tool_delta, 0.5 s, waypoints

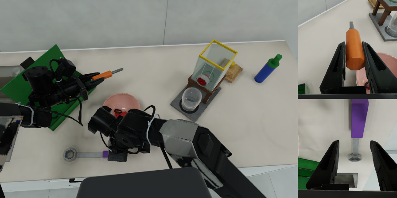R -121 654 156, -35 94 1, -2 0 -100, 39. L -172 541 371, 78 22 59, 62 -12 -77, 22. Camera 722, 0 88 47, 100 0 0

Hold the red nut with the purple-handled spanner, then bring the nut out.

R503505526500501500501 L500500501500500501478
